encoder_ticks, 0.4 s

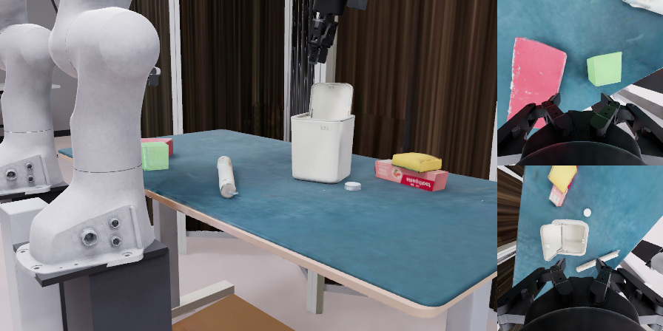R joints 1 10 4 -102 11 108 19, 588 -154 313, -7 18 -98, -89 -46 -2, 65. L joints 9 -15 8 -166 -6 146 2, 310 330 104, -6 -12 -99, -42 -90 13, 85. Camera -300 -1021 324, 60 77 -22, 79 -61 0
2062,2160,2092,886,2171,3279,2264,65,2156,1881,2138,158,1978,3712,2072,85

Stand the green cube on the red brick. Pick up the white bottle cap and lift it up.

2026,2186,2064,926,2170,3245,2222,65,2142,1855,2092,130,1984,3739,1981,85
